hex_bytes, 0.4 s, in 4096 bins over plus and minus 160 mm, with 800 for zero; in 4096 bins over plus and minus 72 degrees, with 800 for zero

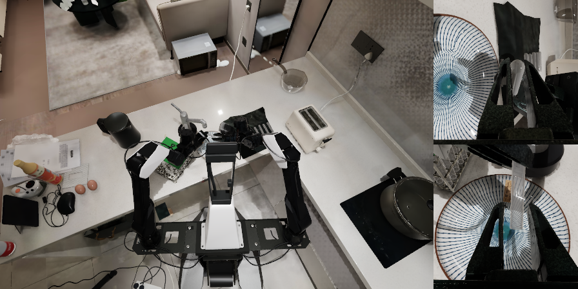R -7 936 527, -86 44 26, 29 0 96, 19. L -53 919 543, 49 43 76, 53 -84 13, 10. Camera 1042, 0 89 46, 100 0 0

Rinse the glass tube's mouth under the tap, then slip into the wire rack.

7FE80272A8027FD802C7880D8067EB8028047FCFFF
